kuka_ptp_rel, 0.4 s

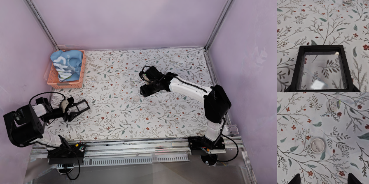R joints 47 109 84 -38 -5 16, 316 -60 118, 29 40 -87, 54 -82 -20, 62. L joints 27 88 30 -29 59 83, 244 360 54, 41 -76 -50, -87 -50 5, 69. Camera -180 9 995, 49 -3 -87, -5 -100 0

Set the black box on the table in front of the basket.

R: PTP_REL {A1 1.87, A2 7.82, A3 10.75, A4 -6.68, A5 1.69, A6 -1.98}
L: PTP_REL {A1 1.65, A2 6.98, A3 -0.72, A4 5.22, A5 -0.16, A6 3.26}
L: GRIP(65.1)
